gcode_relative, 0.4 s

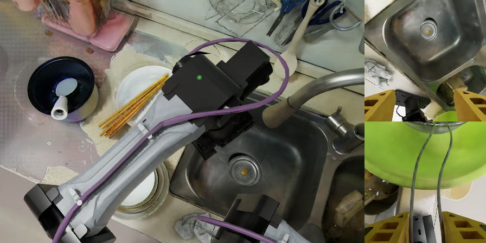R -54 -374 185, -8 -44 -89, -98 18 0, 27. L 259 -52 235, 5 -24 -97, 60 -77 22, 56. Camera 69 22 809, 35 1 -94, 6 -100 1

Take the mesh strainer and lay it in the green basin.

T1 G91 G1 X0.9 Y1.7 Z-18.5 A0.3 B-0.1 C-0.1 S0.0
T2 G91 G1 X0.0 Y0.0 Z0.0 A0.0 B0.0 C0.0 S57.4
